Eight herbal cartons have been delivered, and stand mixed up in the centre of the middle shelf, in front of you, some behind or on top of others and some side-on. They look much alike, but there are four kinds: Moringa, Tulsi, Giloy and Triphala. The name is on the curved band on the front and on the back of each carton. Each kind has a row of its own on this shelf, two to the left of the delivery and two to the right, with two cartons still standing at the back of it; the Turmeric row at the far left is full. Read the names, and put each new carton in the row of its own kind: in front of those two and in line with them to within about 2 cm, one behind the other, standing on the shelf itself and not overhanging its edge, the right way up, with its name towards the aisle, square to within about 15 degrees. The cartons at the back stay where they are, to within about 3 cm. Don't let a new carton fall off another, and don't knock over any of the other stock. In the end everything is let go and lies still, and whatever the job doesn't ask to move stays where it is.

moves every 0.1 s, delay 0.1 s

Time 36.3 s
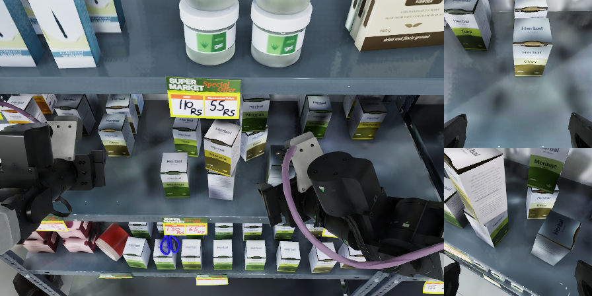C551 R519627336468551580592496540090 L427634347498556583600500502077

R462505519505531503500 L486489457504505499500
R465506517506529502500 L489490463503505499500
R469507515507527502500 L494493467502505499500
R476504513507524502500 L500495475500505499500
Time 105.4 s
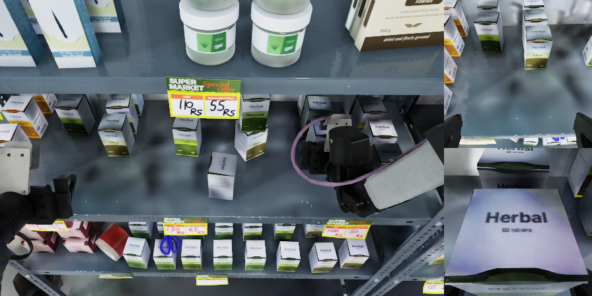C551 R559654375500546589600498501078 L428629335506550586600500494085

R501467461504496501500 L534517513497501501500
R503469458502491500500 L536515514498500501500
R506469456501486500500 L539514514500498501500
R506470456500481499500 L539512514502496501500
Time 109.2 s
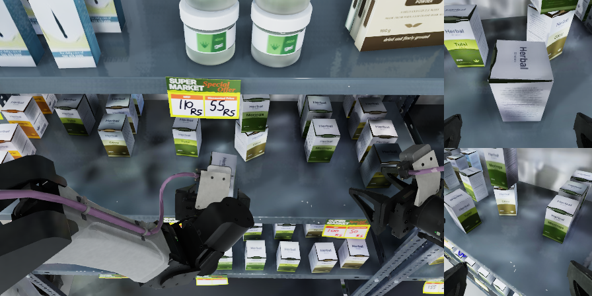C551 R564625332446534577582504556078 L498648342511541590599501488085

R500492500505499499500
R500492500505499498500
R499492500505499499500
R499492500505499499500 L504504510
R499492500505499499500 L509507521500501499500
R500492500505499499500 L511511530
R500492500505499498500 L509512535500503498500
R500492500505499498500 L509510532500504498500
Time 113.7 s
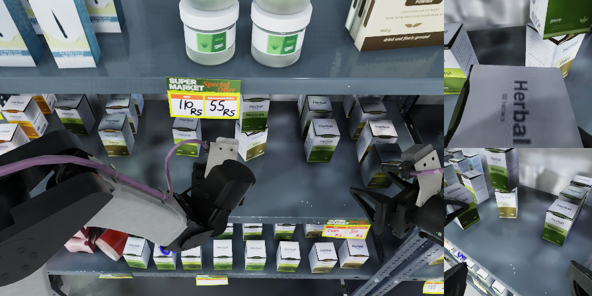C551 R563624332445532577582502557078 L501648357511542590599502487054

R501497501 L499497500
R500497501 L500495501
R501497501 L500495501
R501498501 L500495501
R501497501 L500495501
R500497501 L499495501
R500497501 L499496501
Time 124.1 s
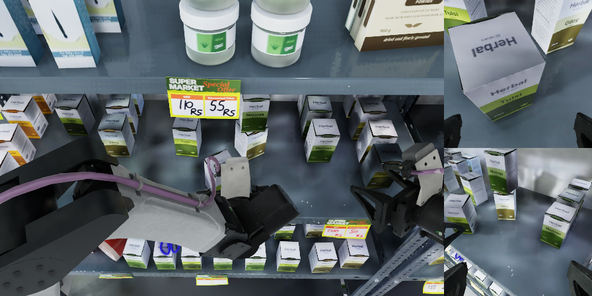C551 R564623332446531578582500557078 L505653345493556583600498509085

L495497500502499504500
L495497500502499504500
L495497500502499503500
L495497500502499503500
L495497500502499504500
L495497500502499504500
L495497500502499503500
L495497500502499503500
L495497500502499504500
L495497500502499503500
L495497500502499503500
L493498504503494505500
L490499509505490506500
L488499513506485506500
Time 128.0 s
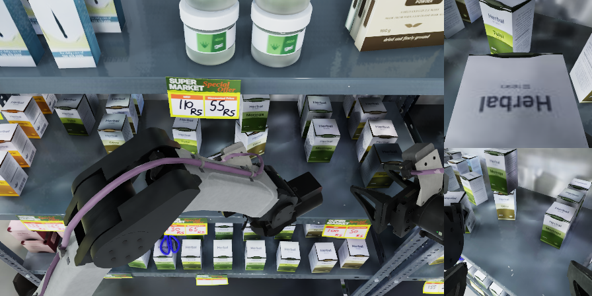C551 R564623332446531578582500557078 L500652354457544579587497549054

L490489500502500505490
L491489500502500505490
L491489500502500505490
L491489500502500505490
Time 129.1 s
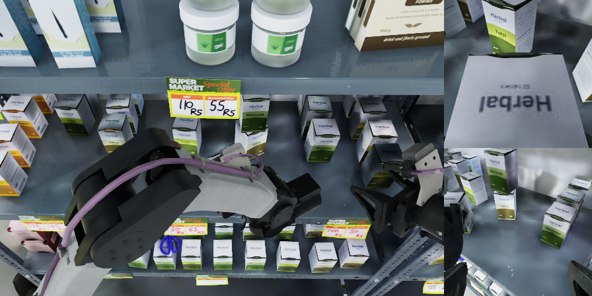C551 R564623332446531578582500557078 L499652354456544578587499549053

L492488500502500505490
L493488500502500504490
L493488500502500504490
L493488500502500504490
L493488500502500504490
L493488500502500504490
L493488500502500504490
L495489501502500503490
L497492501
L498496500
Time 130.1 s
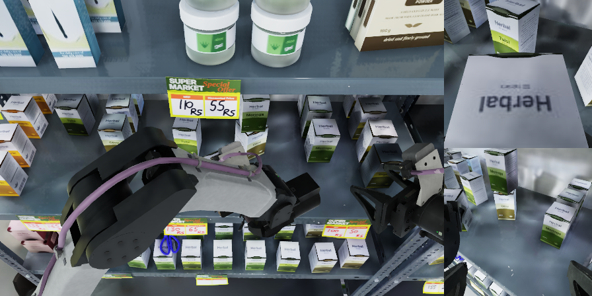C551 R564623332446531578582500557078 L499650354456542579587499549053

L498497500
L498497500
L498497500
L499497500
L499497501
L499497501
L488493504
L477488506501500499490
L465487509
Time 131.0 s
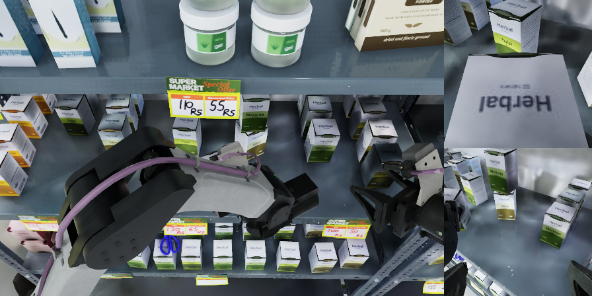C551 R564623332446531578582500557078 L495649353455542579587502549053

L463487513501501496490
L475492512501502496490
L478495512501503496490
L478497513501504496490
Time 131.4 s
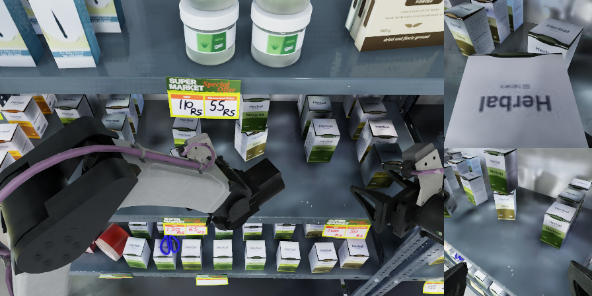C551 R564623332446531578582500557078 L479645355454541578587502550053

L476498511501504496490
L473495513501504495490
L474494515501505494490
L476495514501506494490
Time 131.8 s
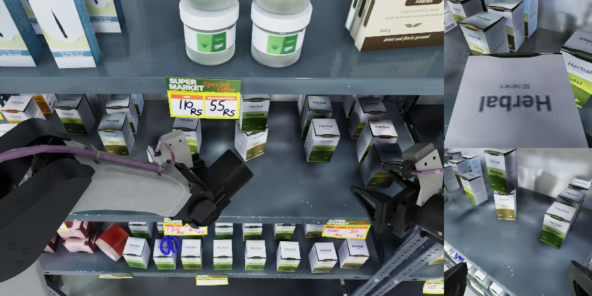C551 R564623332446531578582500557078 L467644355453541578587504550053

L475495515502507495490
L476495515502508495490
L475494516503509495490
L489493516503508494490
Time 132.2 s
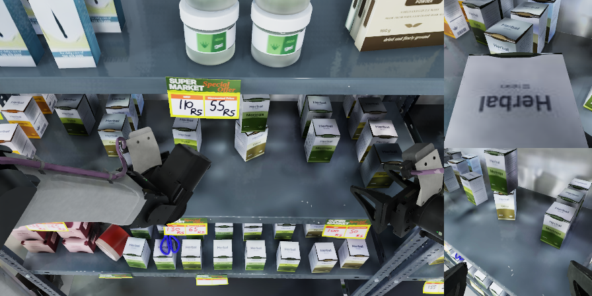C551 R564623332446531578582500557078 L452644356453542578587505549053

L490492516504510494490
L487492517504511494490
L476494515504511494490
L486492516505510495490
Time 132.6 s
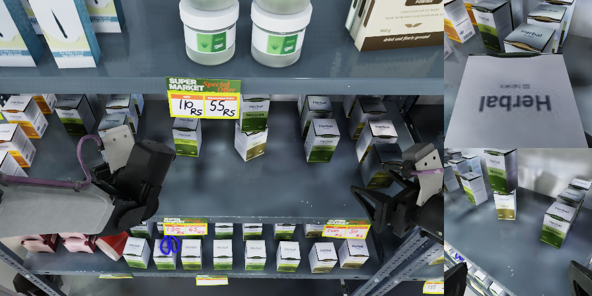C551 R564623332446531578582500557078 L439644356455543578588506548053

L490490518506512495490
L488489520507514495490
L478488519507514495490
L474488521507516495490
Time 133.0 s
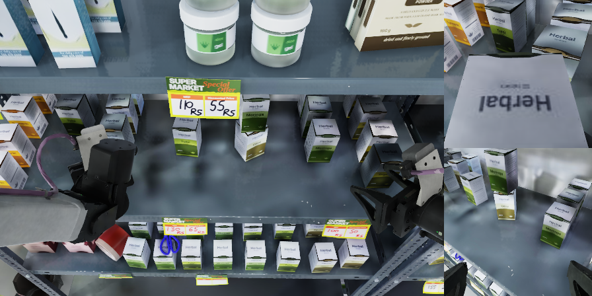C551 R564623332446531578582500557078 L429645357457545578589506545053

L479488525507519496490
L488487526508520496490
L493484534509521497490
L494483541509523498490
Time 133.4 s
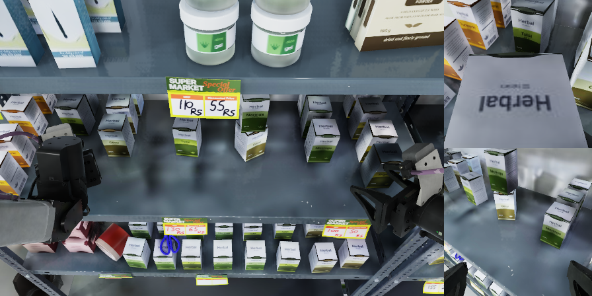C551 R564623332446531578582500557078 L416646360464547581592504538054

L494483546509522498490
L492478553511524498490
L494476557513526499490
L498477551513525499490
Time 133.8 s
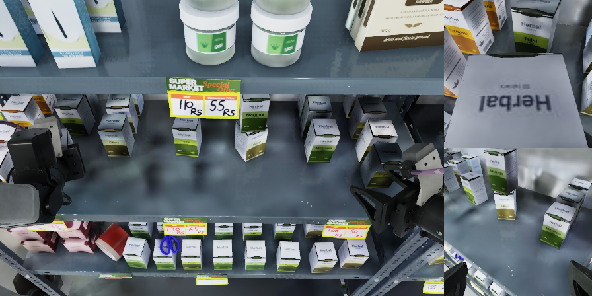C551 R564623332446531578582500557078 L407648369475550583596503527054

L500482549513525500490
L500485549512526500490
L500490547512525500490
L501494541512522500490
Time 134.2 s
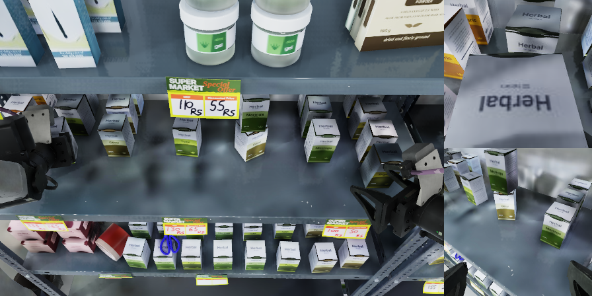C551 R564623332446531578582500557078 L402650379488549586599501513054

L509499527512518500490
L513501518511514500490
L512499513511511500490
L510497511511509500490
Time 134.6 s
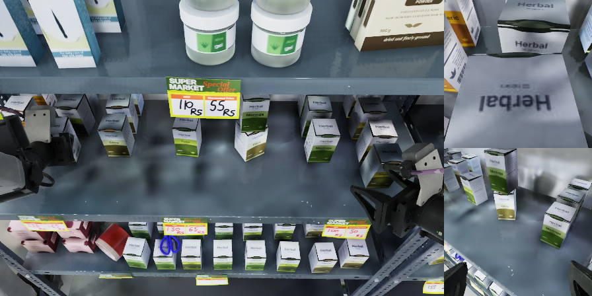C551 R564623332446531578582500557078 L402655382494549587600500506054

L510497509510508500490
L509500508508508500490
L509502507507508499490
L509505506506507499490
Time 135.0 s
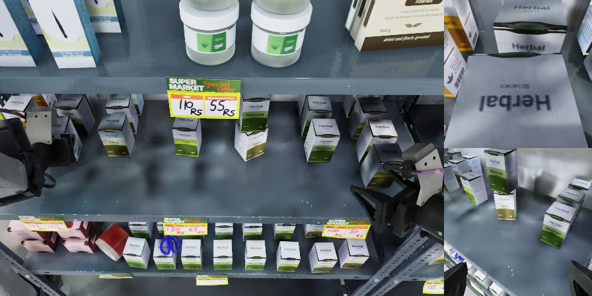C551 R564623332446531578582500557078 L402655383495546589600501505054

L509508504505507499490
L509508503504507498490
L510506503503506498490
L510504504502505498490
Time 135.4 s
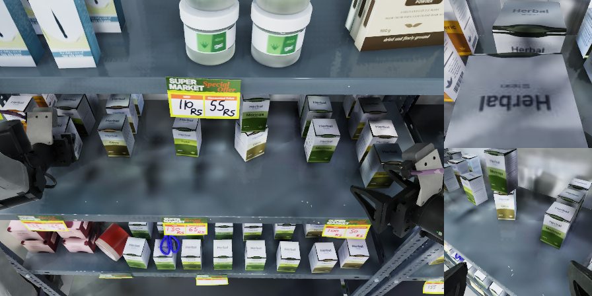C551 R564623332446531578582500557079 L402655383495544590600502504054

L510505504502505498490
L508505503502505498490
L508505503502505498490
L508505503502505498490
L508505503502505498490
L508505503502505498490
L508505503502505498490
L508505503502505498490
L508505503502505498490
L507505503501504498490
L507505502500504498490
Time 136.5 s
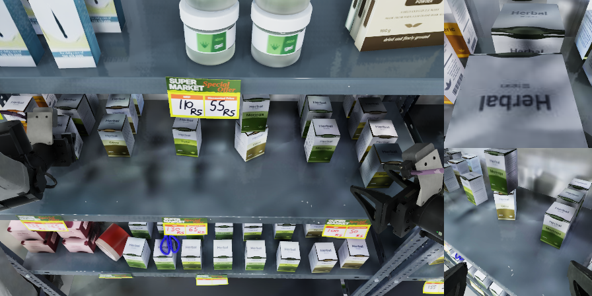C551 R564623332446531578582500557078 L403655384497542591600502503054

L506505501499503498490
L505505500499503498490
L505505500499503498490
L508505500499503498490
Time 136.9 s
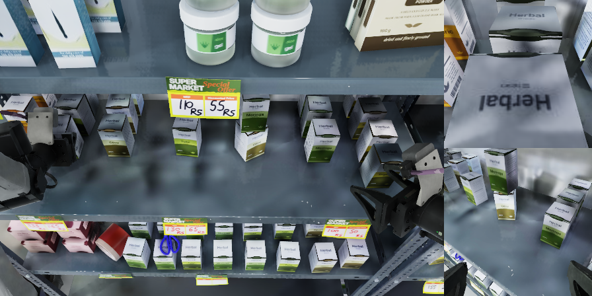C551 R564623332446531578582500557078 L403655384497541591600501503054

L511505499499502498490
L510505499499502498490
L510505499499502498490
L509506499498502498524
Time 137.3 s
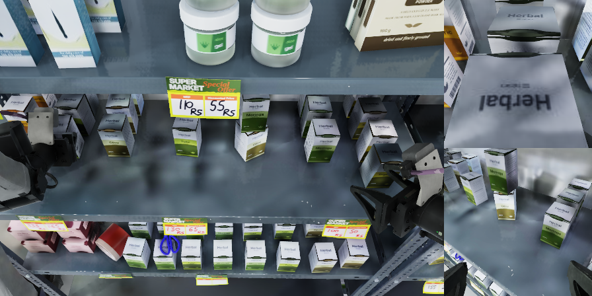C551 R564623332446531578582500557078 L403655384497541591600502502054

L509506499498502498524
L508505499498502498517
L506502499
L505500500
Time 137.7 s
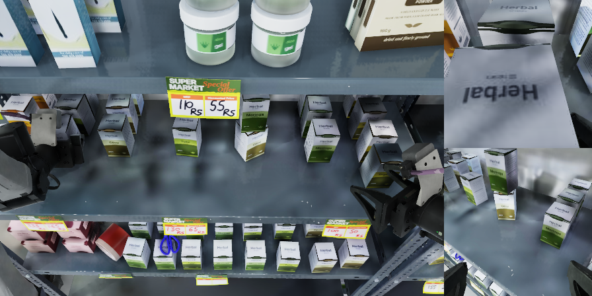C551 R564623332446531578582500557079 L404656384498543590600501501076

L504499500
L502495487
L500491474499502498500
L500484465
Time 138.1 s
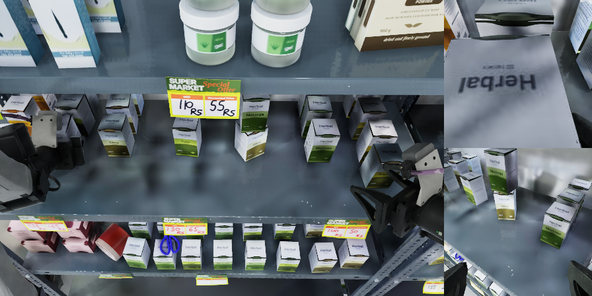C551 R564623332446531578582500557079 L406659380500547588600499501076

L497471467504503500500
L505469475505502502500
L515477479503501502500
L529484484500501501509
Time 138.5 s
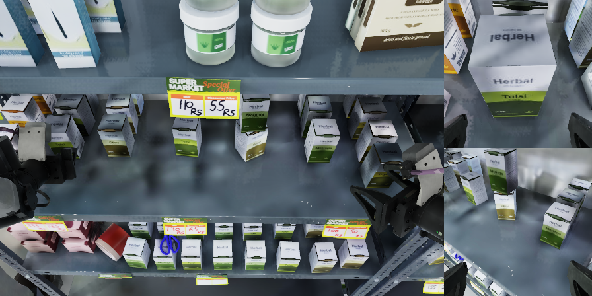C551 R564623332446531578582500557079 L405653369499546589600499502076

L540486487499501500509
L550487493499501500505
L555489496498500500500
L557486503499499500500
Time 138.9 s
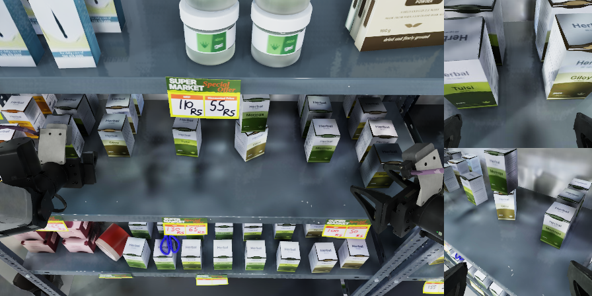C551 R564623332446531578582500557079 L426651367505548587600500494085

L557482507500498500500
L555485508500496500500
L554487510500496500500
L552488510500495500500
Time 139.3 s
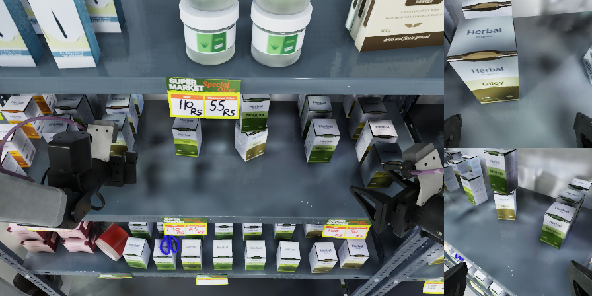C551 R564623332446531578582500557079 L449649368510551585599501488085

L551493509498495500500
L547495509498494500500
L544493509499494499500
L537491509501495499500
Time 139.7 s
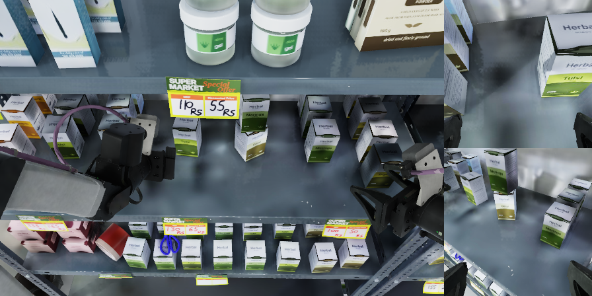C551 R564623332446531578582500557079 L467650370511554584599502486085

L532489508502495498500
L524488507502496498500
L521487507503496498500
L512488506503497498500
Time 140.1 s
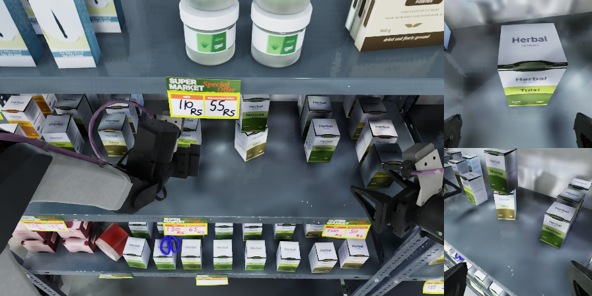C551 R564623332446531578582500557079 L476648371511553584599502486085

L506490505502497498500
L501492505502497498500
L501491505502497498500
L502490506502498498500
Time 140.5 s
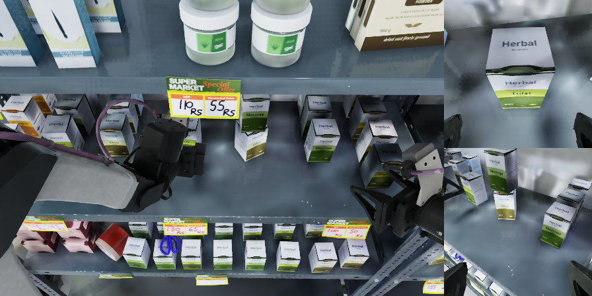C551 R564623332446531578582500557079 L476649371510554584599502487085

L502490505502498498500
L502490506503498498500
L502490506503498498500
L502490506503498498500
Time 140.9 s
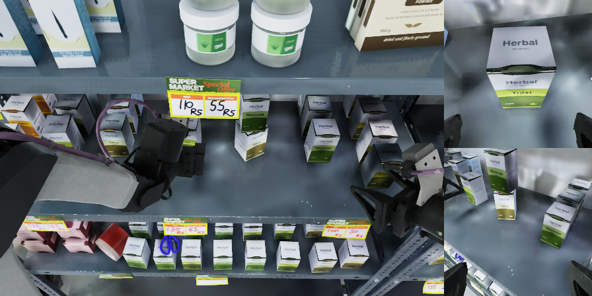C551 R564623332446531578582500557079 L476649371509554584599502488085

L502490506503498498500
L502489506503498498500
L502489506503498498500
L502490505503498498500
L502492504
L502492504
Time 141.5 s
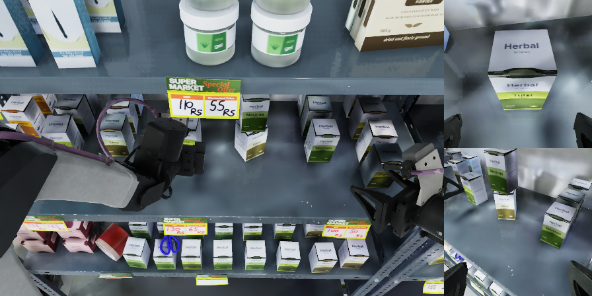C551 R564623332446531578582500557079 L476648372509553584599502488085

L503492504
L503492504
L503492504
L503492503
L503492503
L503493503
L503493503
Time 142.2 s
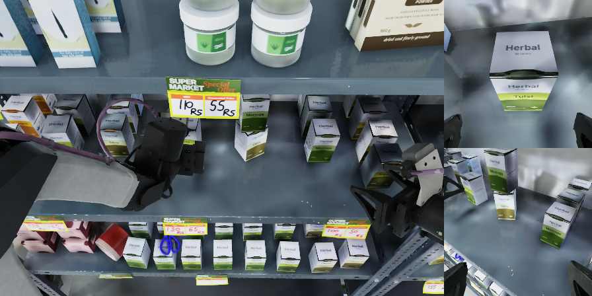C551 R564623332446531578582500557079 L476647372508553585599501489085

L503493503
L503493503
L503493503
L503494503
L502494502
L502496501
L502496501
L504499513501501499500
L507502524502501498500
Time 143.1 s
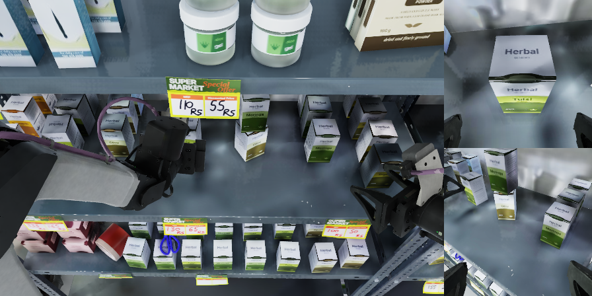C551 R564623332446531578582500557079 L476647373508552585599501489085

L509508534
L507511536
L505509533502502499500
L505506530503502499500
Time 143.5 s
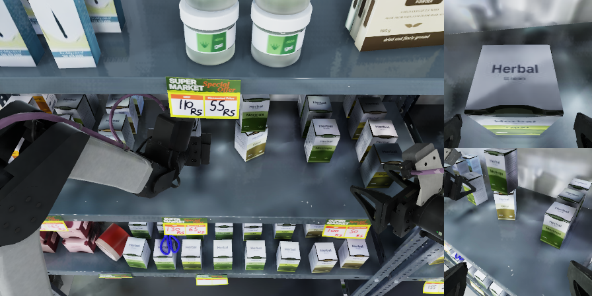C551 R564623332446531578582500557079 L478653384508553584600501490085

L505502524503503499500
L504501519503503499500
L501500509502502500464
L500498502501501500464
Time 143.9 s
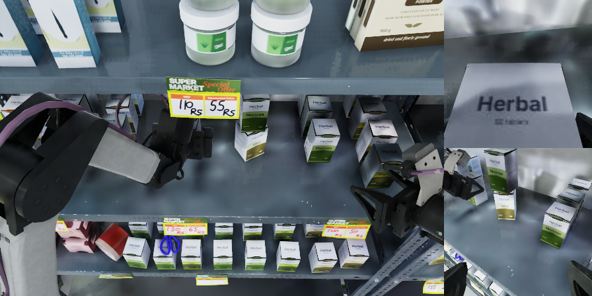C551 R564623332446531578582500557079 L479655388509553585599500490069

L500497500501501500477
L499497500501501500491
L499496501501500500492
L499497501501500500492
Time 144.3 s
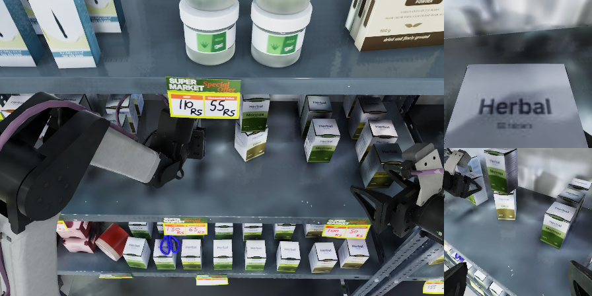C551 R564623332446531578582500557079 L479655388509553585599500490054

L499497501
L499482504502500499490
L500468506504500498490
L500462505504500498490
L501456505504500498490
L501458505505500498490
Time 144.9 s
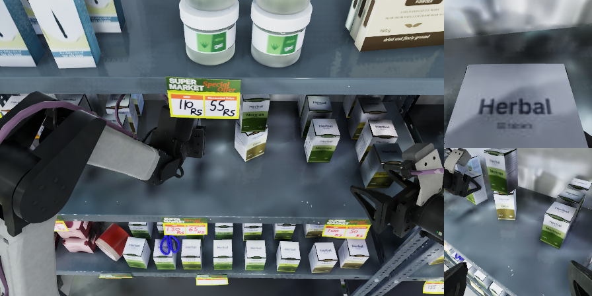C551 R564623332446531578582500557079 L479652388508554584599501490054

L501464505505500498490
L499477503504500499490
L498486501
L498488502503500499490
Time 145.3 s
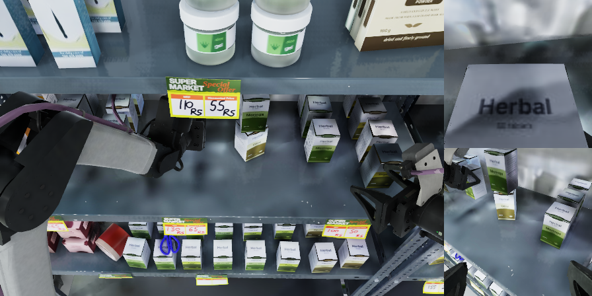C551 R564623332446531578582500557079 L479649388508553584599501490054

L497490501502500499490
L497493500
L497493500
L498493500
L498493500
L498493500
L498493500
L498493500
L498493500
L498493500
L499492500
L500491501
L501489502
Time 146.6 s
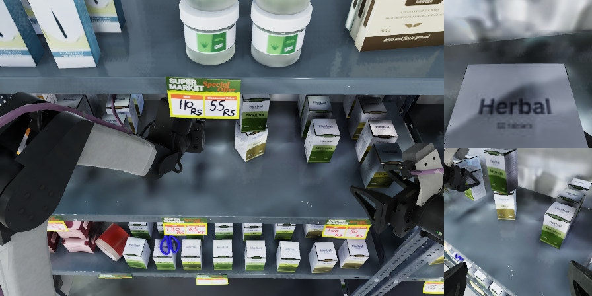C551 R564623332446531578582500557079 L479650387508554584599501490054

L501489502503501499490
L501489502
L501489502
L501489502
L501489502
L501489502
L501490502
L500493502
L500497501
